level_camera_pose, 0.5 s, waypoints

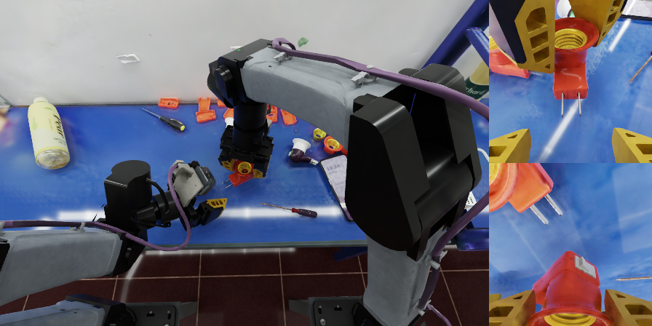R 5 485 239, -5 97 -22, 95 -2 -30, 44. L -59 505 197, 78 42 47, 52 -1 -85, 53. Camera 546, 1 89 46, 100 -1 0
R501621310495597478595498470044 L485626299578542547552499415053

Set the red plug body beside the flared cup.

R500621310491597479595501467022 L486625301578541547552499415052
